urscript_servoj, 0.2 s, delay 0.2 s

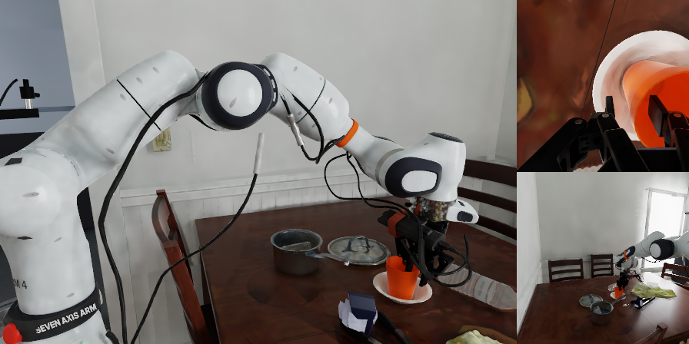R joints -26 55 -8 -71 17 124 -24, 650 -365 75, 3 12 -99, 26 96 12, 38. Camera -125 -592 527, 70 67 -24, 69 -73 -3
servoj([-0.4481, 0.9568, -0.1320, -1.2474, 0.3016, 2.1711, -0.4203])
rq_move(144)

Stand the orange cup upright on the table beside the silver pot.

servoj([-0.4447, 0.9386, -0.1329, -1.2761, 0.3017, 2.1875, -0.4230])
rq_move(255)
